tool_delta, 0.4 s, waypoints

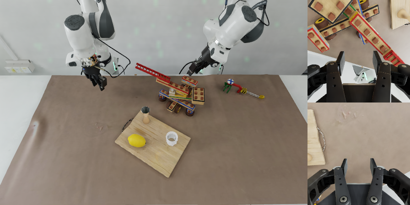R -273 679 595, 0 100 1, -81 0 59, 50. L 201 631 649, -40 91 9, -76 -27 -59, 50. Camera 897, 0 81 59, 100 -1 0

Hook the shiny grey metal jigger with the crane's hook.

R500500500500500500501 L530408464500499574501
